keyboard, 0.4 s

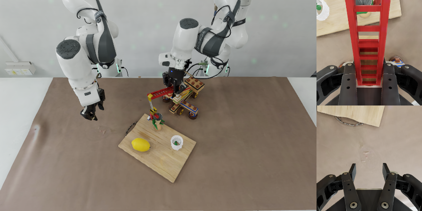R -261 678 451, 0 100 0, -33 0 -94, 56. L 69 694 581, -13 98 -15, -69 2 72, 32. Camera 897, 0 81 59, 100 -1 0

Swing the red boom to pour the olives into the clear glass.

L> a2 w8 e4 x32
